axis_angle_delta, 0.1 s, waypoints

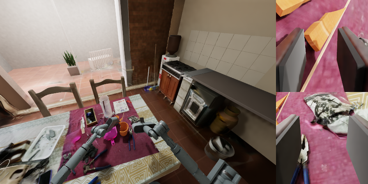R 536 -5 189, 70 24 -67, 22 -97 -13, 38. L 647 211 35, 67 -34 -65, 42 -55 72, 25. Base. Camera 70 1 862, 80 1 -60, 1 -100 0

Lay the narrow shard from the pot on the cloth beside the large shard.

right rotation: -0.70 -0.70 -0.08 0.3; gripper: 3.8
left position: -2.0 1.0 0.0; rotation: -0.35 -0.89 0.30 0.2; gripper: 2.6
base: 0.0 0.0 0.1
